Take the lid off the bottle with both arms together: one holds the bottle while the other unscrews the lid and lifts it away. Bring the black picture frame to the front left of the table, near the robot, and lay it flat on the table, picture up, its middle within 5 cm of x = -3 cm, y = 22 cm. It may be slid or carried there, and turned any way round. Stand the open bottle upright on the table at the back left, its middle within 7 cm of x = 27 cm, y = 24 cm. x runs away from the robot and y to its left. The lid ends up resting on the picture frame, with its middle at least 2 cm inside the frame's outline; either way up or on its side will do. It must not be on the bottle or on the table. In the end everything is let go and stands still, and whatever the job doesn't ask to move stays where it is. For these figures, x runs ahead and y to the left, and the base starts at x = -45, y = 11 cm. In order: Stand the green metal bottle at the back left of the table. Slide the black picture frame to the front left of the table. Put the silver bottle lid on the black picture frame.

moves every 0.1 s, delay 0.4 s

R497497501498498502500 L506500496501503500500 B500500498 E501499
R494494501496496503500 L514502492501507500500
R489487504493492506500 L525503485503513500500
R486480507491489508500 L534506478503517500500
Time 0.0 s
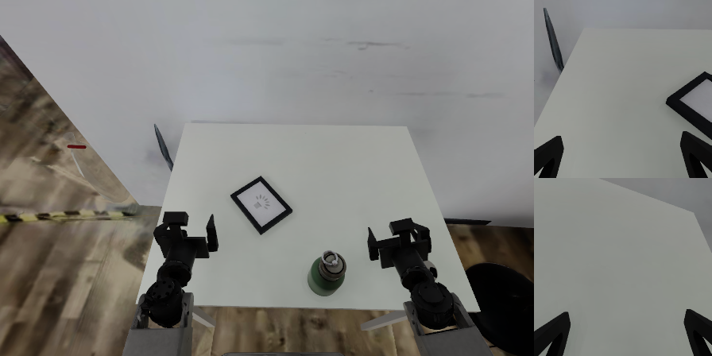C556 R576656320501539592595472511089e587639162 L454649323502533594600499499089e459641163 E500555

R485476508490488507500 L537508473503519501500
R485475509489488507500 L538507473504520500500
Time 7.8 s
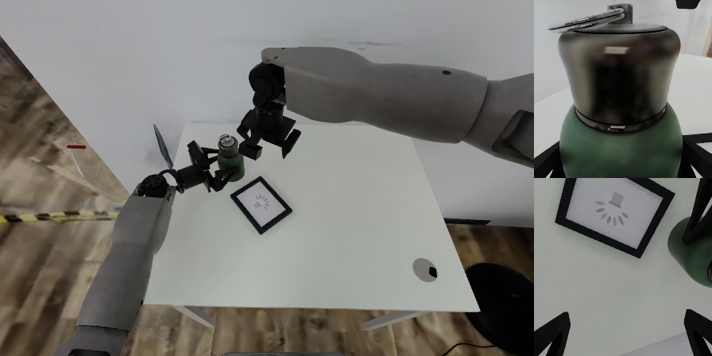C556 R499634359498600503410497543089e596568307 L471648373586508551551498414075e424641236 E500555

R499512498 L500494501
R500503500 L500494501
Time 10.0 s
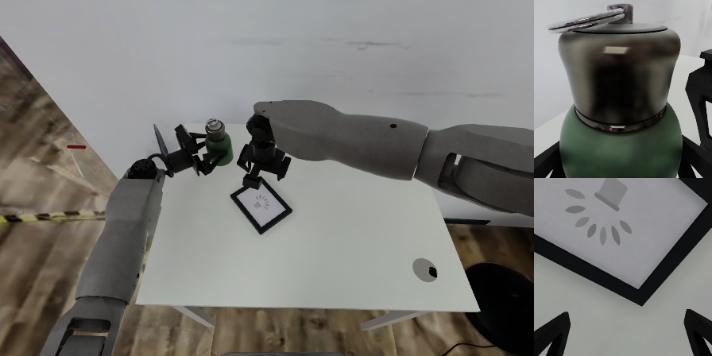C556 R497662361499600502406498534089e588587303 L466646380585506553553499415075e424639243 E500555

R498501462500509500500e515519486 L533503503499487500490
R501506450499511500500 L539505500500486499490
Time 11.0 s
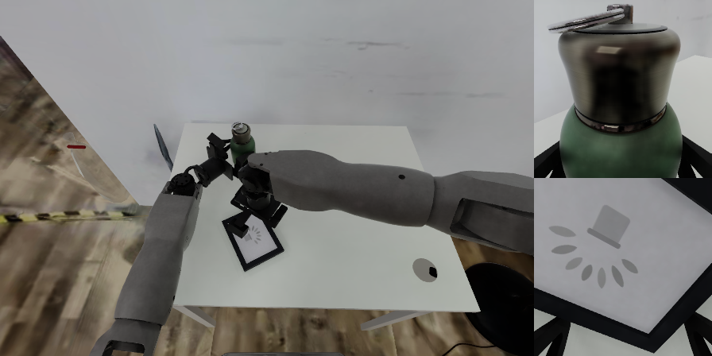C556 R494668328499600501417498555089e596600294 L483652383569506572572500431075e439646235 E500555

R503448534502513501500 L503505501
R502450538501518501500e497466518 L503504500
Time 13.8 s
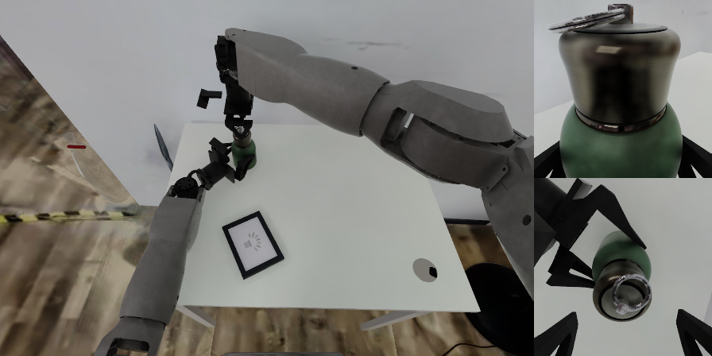C556 R483635383500600501505499600077e563574310 L483655384568505573573500432075e440646235 E500555

R499501500500500500460
R500500500500500500460
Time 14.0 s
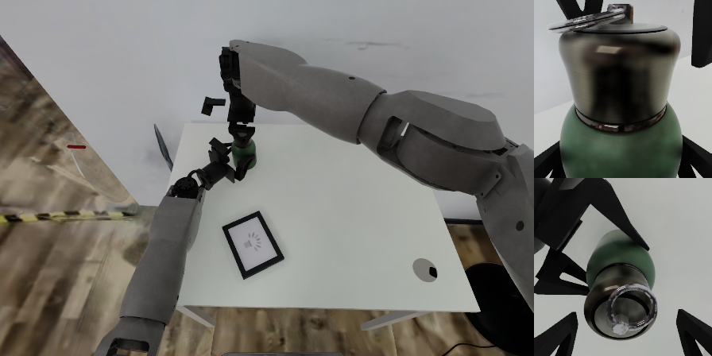C556 R484640383500600501505499600077e563577309 L483655384568505573573500432075e440646235 E500555

R500500500500500500460
R499500499500500500460
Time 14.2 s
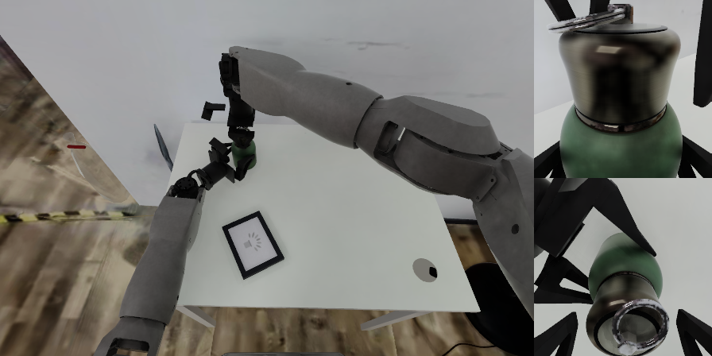C556 R483641382500600501504499600063e562577309 L483655384568505573573500432075e440646235 E500555

R500501499500500500460
R500500500500486500490
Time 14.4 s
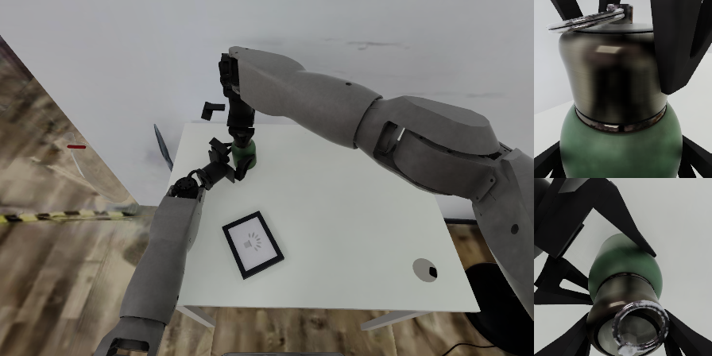C556 R483641382500600500504500600053e562578309 L483655384568505573573500432075e440646235 E500555

R500500500500472500490
R500500500500456500490
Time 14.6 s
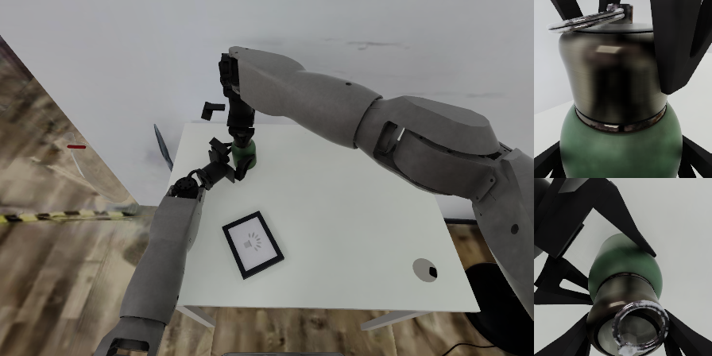C556 R483641382500600500504500600053e562578309 L483655384568505573573500432075e440646235 E500555

R501500500500447500490
R501500500500440500490
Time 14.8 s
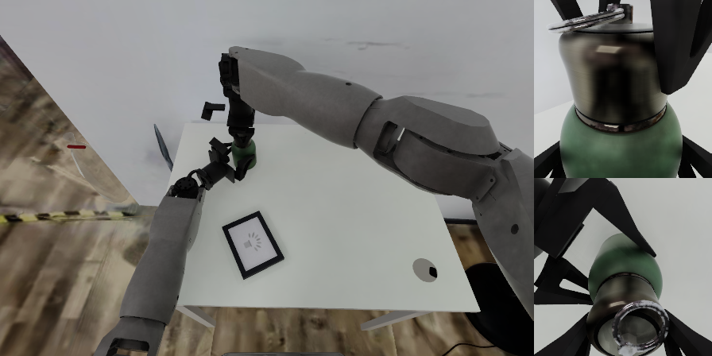C556 R483641383500600501498499600052e562577309 L483655384568505573573500432075e440646235 E500555

R501500499500434499490
R501500498500428499490
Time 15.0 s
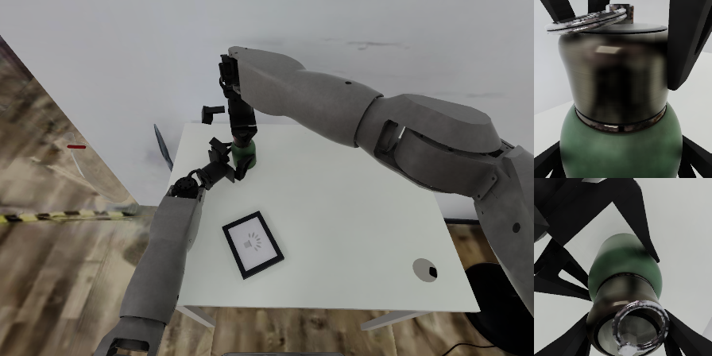C556 R483641383499600501471499596052e562576309 L483655384568505573573500432075e440646235 E500555

R501500497499422499490
R501500497499431499490
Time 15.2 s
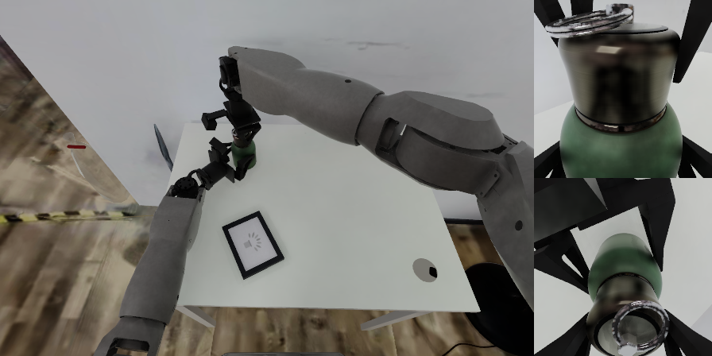C556 R483641383499600501444498583052e563575310 L483655384568505573573500432075e440646235 E500555

R501500496499438499490
R502498496498456498490
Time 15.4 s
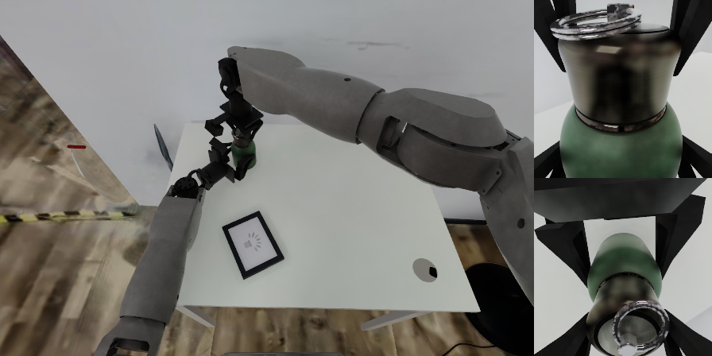C556 R482641384499600502422498562052e563573310 L483655384568505573573500432075e440646235 E500555

R502496496498474498490e500507498
R502490498499491499490e502508498 L499500502
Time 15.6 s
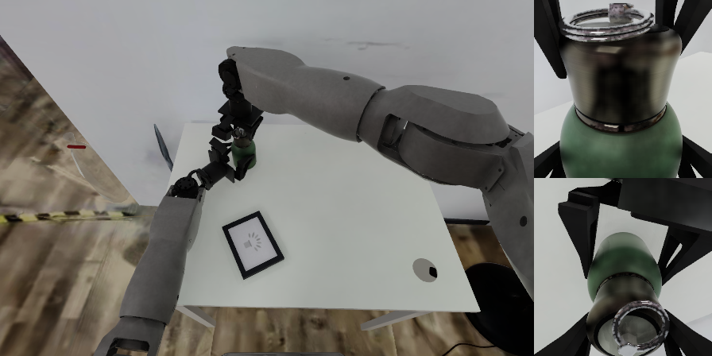C556 R482641384498600502407497535052e563572310 L483655384568505573573500432075e440646235 E500555

R501492498 L499500501
R501488497
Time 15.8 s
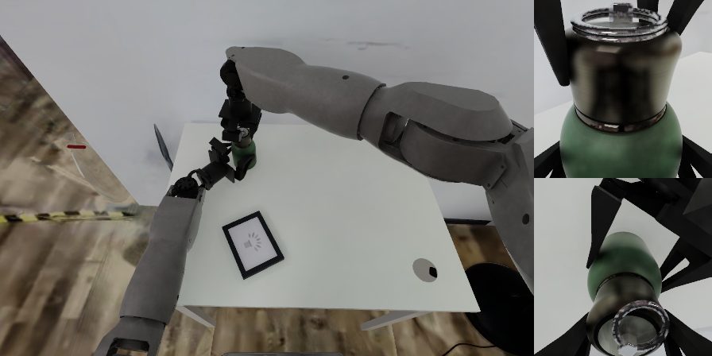C556 R482641383498600501400498506052e563571311 L484655383569505572572500431075e440646235 E500555

R500479497
R499479499
